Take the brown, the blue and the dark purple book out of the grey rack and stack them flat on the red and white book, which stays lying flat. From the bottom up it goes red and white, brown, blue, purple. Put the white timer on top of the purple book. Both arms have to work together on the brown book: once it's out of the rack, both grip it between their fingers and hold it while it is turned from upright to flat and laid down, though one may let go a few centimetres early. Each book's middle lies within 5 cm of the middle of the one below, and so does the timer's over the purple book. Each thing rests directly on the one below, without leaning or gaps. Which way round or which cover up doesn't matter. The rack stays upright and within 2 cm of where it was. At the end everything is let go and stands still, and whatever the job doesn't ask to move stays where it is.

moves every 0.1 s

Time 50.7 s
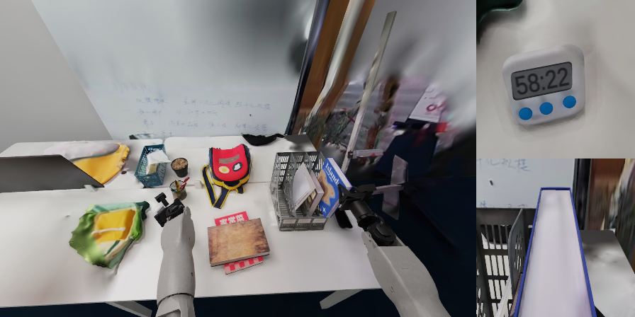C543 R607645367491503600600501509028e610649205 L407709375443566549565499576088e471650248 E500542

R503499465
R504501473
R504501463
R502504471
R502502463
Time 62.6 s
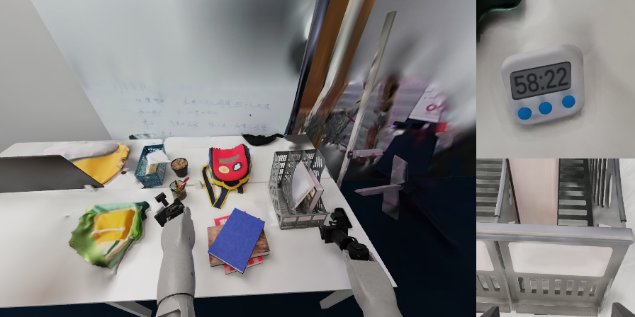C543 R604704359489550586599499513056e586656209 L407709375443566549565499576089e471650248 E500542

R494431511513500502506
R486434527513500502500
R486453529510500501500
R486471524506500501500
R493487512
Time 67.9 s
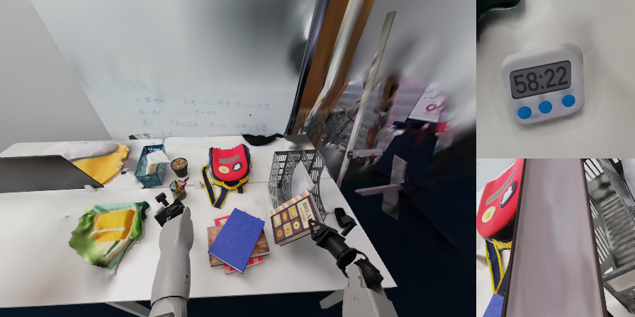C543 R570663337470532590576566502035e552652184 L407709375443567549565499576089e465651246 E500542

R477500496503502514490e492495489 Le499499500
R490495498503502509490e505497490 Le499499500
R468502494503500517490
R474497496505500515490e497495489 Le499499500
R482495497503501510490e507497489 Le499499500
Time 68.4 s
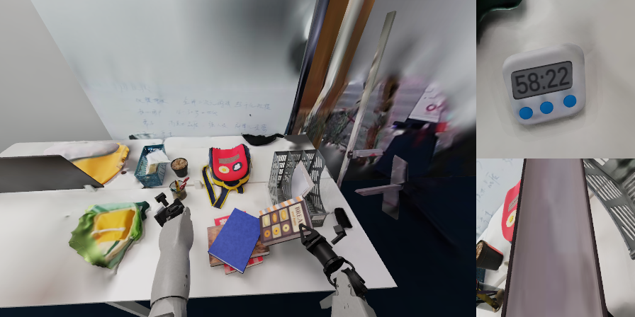C543 R560668334469527591561579498035e549650180 L407709375443567549565499576089e465651246 E500542

R467504494503500516490
R479499497505501513490e502497491 Le500499500
R466511493502503520490e492493488
R469503494503500515490e502496490 Le500499500
R486494498504499507490e512500494 Le500499500
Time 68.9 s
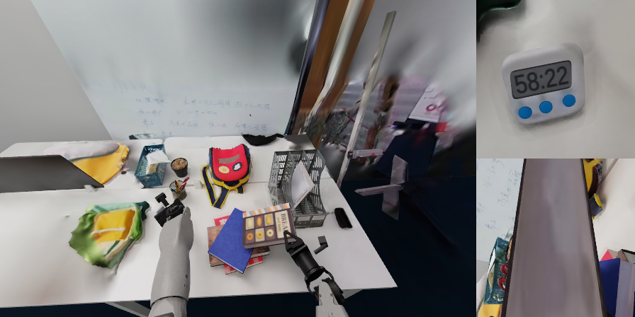C543 R547676331466520592542590496035e550649175 L407709375443567549565499576089e465651246 E500542

R477500497504502514490
R480497498505502514490e506499496 Le500499500
R489498498502501507490e517501495 Le500499500
R492488499503498502490e525502497 Le500499500
R479498498505501513490
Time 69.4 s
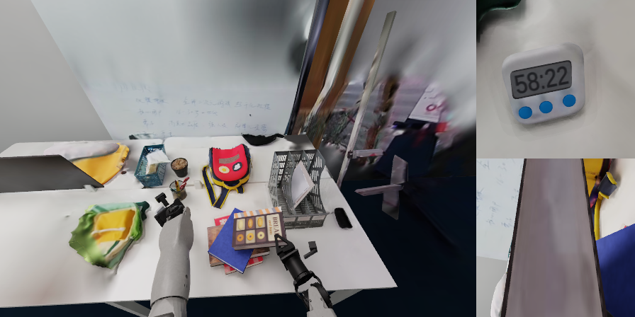C543 R540680330465515592531595496035e555649173 L407709375443567549565499576089e465651246 E500542

R483499499504503513490e506500499 Le500499500
R484495499503500508490e514501500 Le500499500
R468499497504498512490 L494506502
R482497500505501511490e509501503 L494506502e496498504
R495497502502503506490e518502503 L496503500e497498502
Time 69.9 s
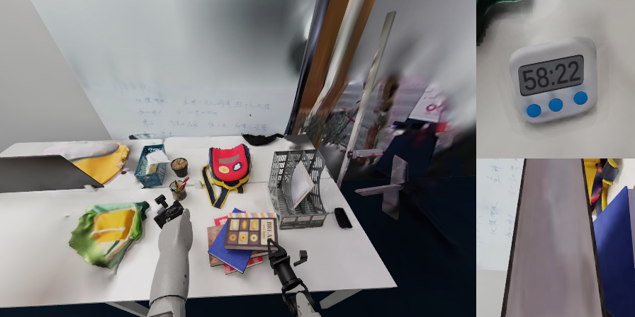C543 R531687328467511594515599493035e557649173 L406712374443567547564501577089e464651246 E500542

R496485502505499503490e525503502 Le500499501
R502482504506499501490e525503504 L501498502e500499501
R503483505505500501490e523502505 L502498502e500499501
R480499500504501512490 L496504504
R476501498503501512490e502502507 L495505503e495497505
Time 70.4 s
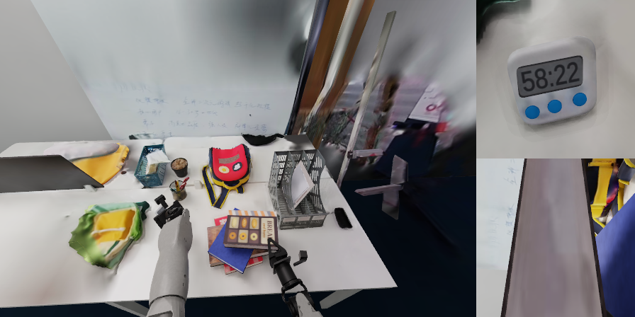C543 R529686328467505594508600498035e566651175 L405713375443567548564500577089e463650248 E500542

R475520497500500508490e503503510 L485514509
R485532497501499504490 L476525514
R501536501 L473528517
R507532502 L473520520
R501515501e514503511 L481512516
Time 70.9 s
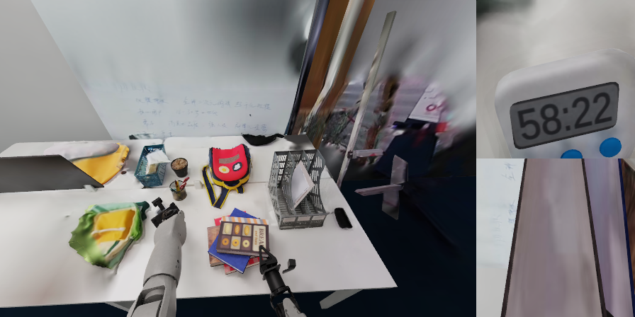C543 R524699327466502594502600499035e564652179 L396725380443567547564501576089e456645259 E500542

R500511502e516503509 L488505513
R500507500 L494499508
R503505498 L499500502
R503505497 L501502498
R502505497 L500501498
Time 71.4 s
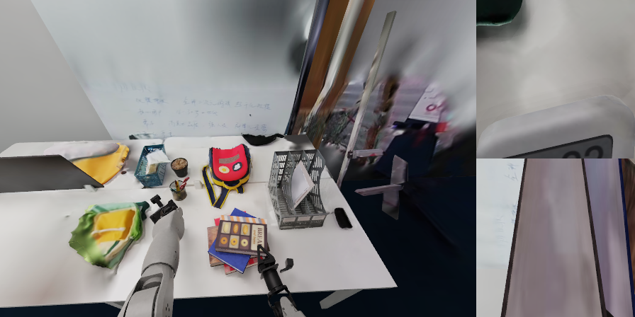C543 R522700328467500594500600500035e566653182 L393726384443567548564500577089e453641265 E500542

R503506497
R503505497
R503505498
R502505498
R501504498
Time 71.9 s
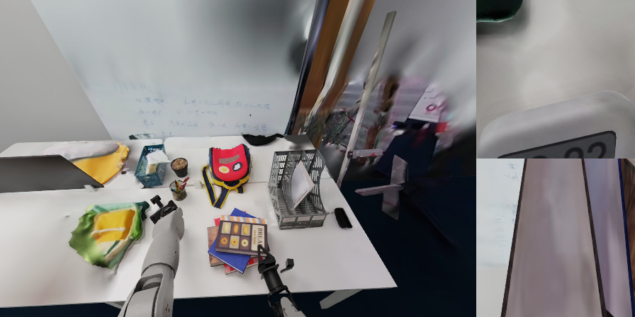C543 R522700327466500594500600500035e567653182 L393726384443567548564500577089e453642265 E500542

R501503499
R501502499
R500502499
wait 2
R500500500499500500526 L500499500500500499463
R500500500499500500526 L500500500500500499463
R500500500500500500523 L500499500500500500477
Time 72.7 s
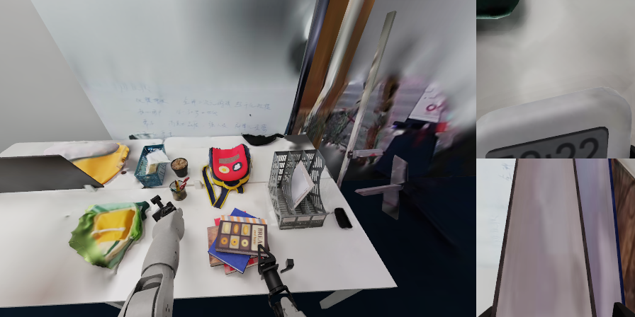C543 R522701327466502594501600498057e567653181 L393726384443567548564500576065e453642265 E500542

R499497500501500501505 L499499500500500500488
R499498500 L499499500500500500488
L499499500500500500488
R499498500
R500499497
R501500494
R504501487
R507502480
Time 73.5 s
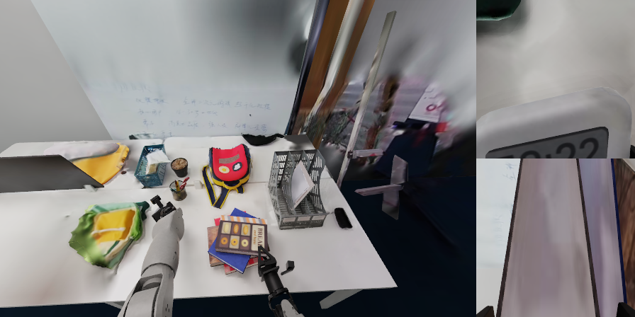C543 R523701326466501594500600499059e567653180 L393726384443567548564500576065e453642265 E500542

R509502474 L506491498500501500490
R511502471 L512484496500503500490
R519498461 L527468491501507500490
R526494453 L539459485500509500490
R542487458 L551450482500512499490e519523445
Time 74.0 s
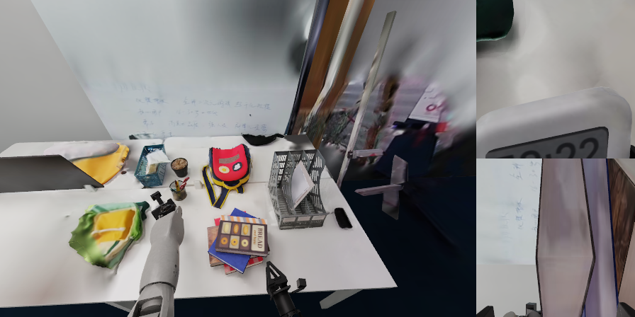C543 R529699311467500594500600500059e573648167 L398715382447567552570500571065e456648253 E500542

R553482467 L554446479500513499490e517519447
R558476476 L554442478501513500490e514516449
R554475480 L554443477501513500490e510512454
R535483483 L560455476501515500490
R521490487 L562467475500516500490
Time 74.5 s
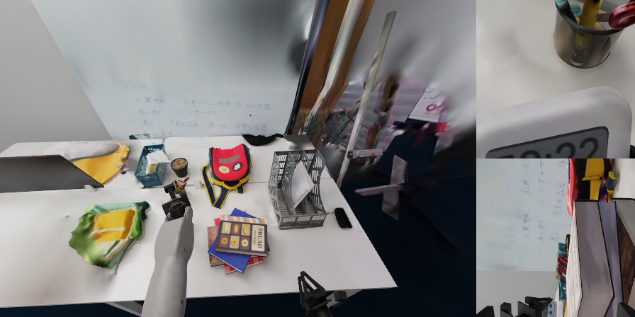C543 R557688300468500595501600500059e589638153 L425688373461566564585500553065e461655231 E500542

R506496493 L563482473500516500490
R500498497 L565491472500517499490
R499498499 L566497472499517500490e488502465
R499498500 L564500471499517501490e484500469
R499498499 L560498473500517501490
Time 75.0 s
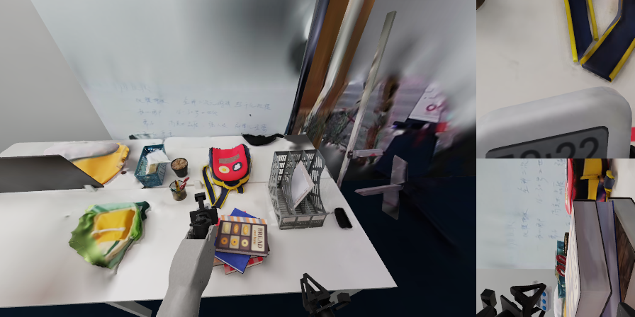C543 R558688298467501594501600499059e591637152 L465684358486568572598498521065e459657212 E500542

L558498473500516501490
L561497475500517500490
L566497474500518500490e484498488
L561499475500517501490e483498493
L557502477501516501490
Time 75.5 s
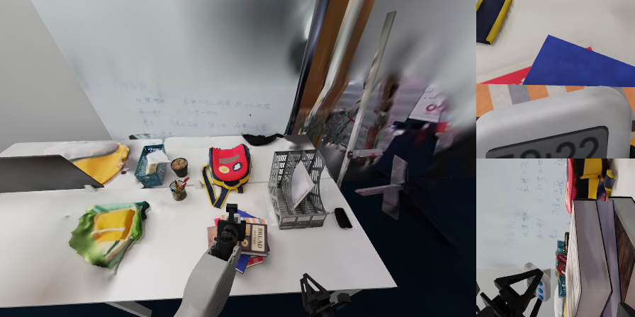C543 R558688298467501594501600499059e591637151 L498684345509567573599499490065e453657205 E500542

L536512486501510500490
L516521494501504500490
L504520498
L499515499e491498504
L499505501e491498505
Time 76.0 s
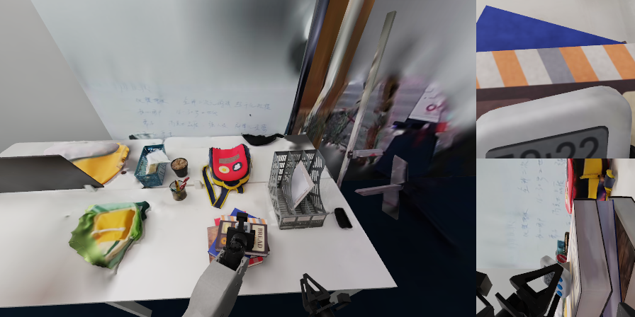C543 R558688298467501594501600499059e591637151 L505692342514567573598498483065e450656205 E500542

hold
L499497502
L500498501
L501498500
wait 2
L500499500500500500524
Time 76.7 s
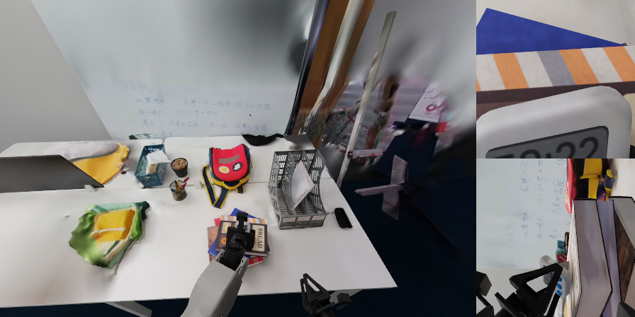C543 R558688298467501594501600499059e591637151 L505692342514567573598499483067e449656205 E500542

L500499500500500500524
L500499500500500500517
hold
hold
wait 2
L499494494
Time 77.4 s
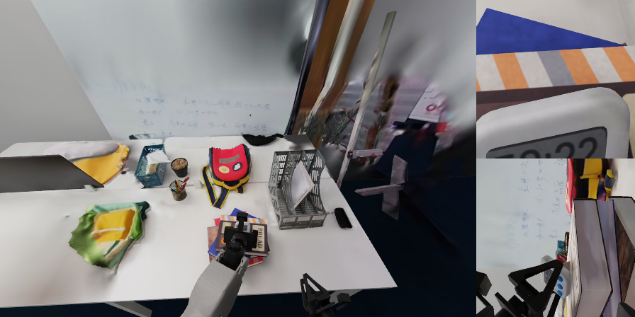C543 R558688298467501594501600499059e591637151 L505691342514567573598499483086e448656204 E500542

L498488489
L488477474
L477474461
L452483460e452485462
L436493464e438478464
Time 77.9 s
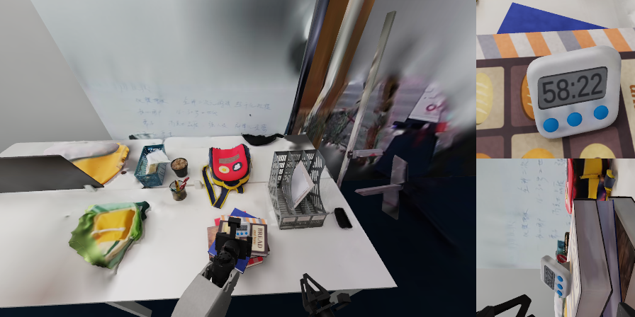C543 R558688298467501594501600499059e591637151 L496681330516566573598496482086e439653193 E500542

L423498468e432471464
L417496469e432465462
L440497472e446469470
L459501477e460474478
L483502486
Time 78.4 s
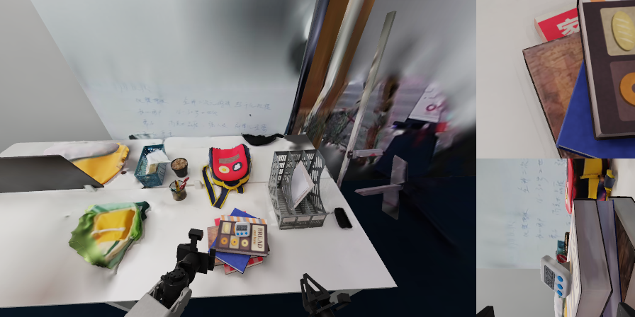C543 R558688298467501594501600499059e591637151 L466680319512567573599500484086e415641181 E500542

L497501494
L503498499
L502498500
L502499499
L502499500
hold
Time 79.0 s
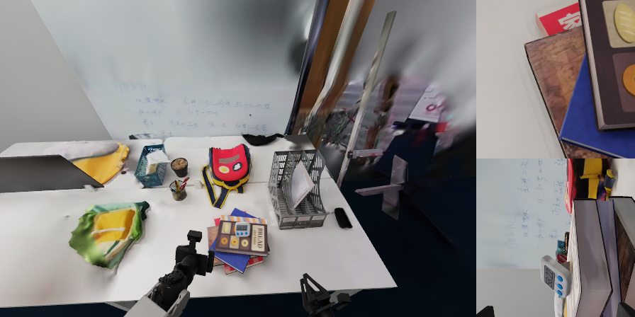C543 R558688298467501594501600499059e591637151 L466680319513567573599500483087e414640180 E500542

hold
hold
hold
hold
hold
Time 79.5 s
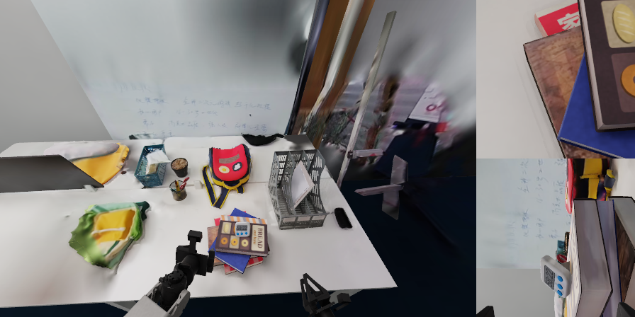C543 R558688298467501594501600499059e591637151 L466680319513567573599500483087e414641180 E500542

hold
hold
hold
hold
hold
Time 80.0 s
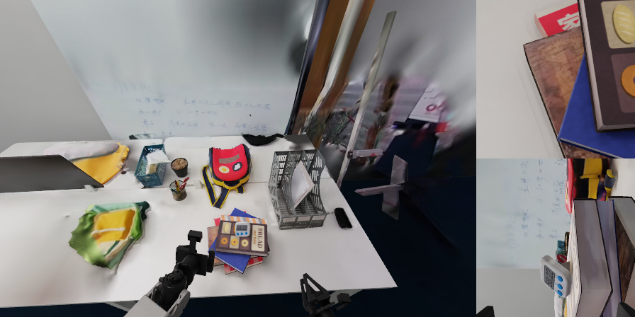C543 R558688298467501594501600499059e591637151 L466680319513567573599500483087e414641180 E500542

hold
hold
hold
hold
hold
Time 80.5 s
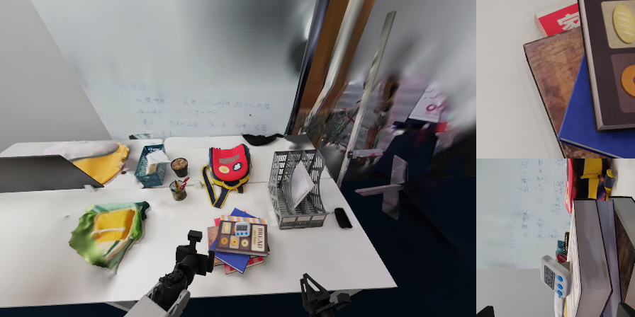C543 R558688298467501594501600499059e591637151 L466680319513567573599500483087e414641180 E500542

done
